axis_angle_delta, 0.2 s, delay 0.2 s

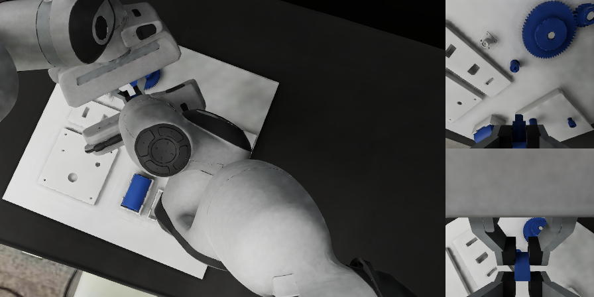R 511 161 95, 36 35 -87, 68 -73 -1, 11. L 530 179 104, -39 -35 -85, 68 -73 -1, 10. Camera 268 -56 1109, 21 6 -98, 28 -96 0

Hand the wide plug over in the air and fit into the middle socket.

right position: 0.0 0.0 0.1; rotation: -0.43 -0.89 0.14 0.1; gripper: 2.8
left position: 0.0 0.0 -0.1; rotation: 0.14 0.74 -0.65 0.1; gripper: 0.0
